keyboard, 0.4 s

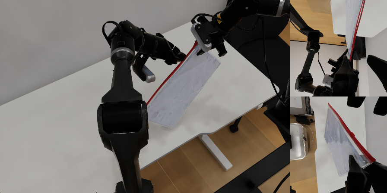R 175 687 687, -41 91 10, -44 -30 85, 20. L 90 646 631, 68 63 37, -55 11 83, 53. Camera 1064, 0 81 58, 100 0 0

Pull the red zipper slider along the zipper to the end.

R> r2 s1 i1 q1 x20 L> d4 f5 s1 k1 x1
